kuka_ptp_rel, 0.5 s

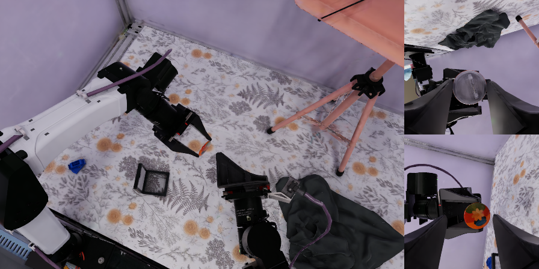R joints 46 97 34 62 19 75, 330 20 196, 88 48 2, 14 -22 -97, 59. L joints -17 108 88 -60 41 -86, 349 96 171, 2 -67 -74, 94 -25 25, 42. Camera 152 1 760, 35 16 -92, 41 -91 0

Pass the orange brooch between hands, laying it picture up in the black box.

R: PTP_REL {A1 0.29, A2 0.50, A3 0.33, A4 0.09, A5 0.39, A6 -0.31}
R: GRIP(58.4)
L: PTP_REL {A1 -0.07, A2 0.00, A3 0.04, A4 0.06, A5 -0.11, A6 -0.09}
L: GRIP(31.8)
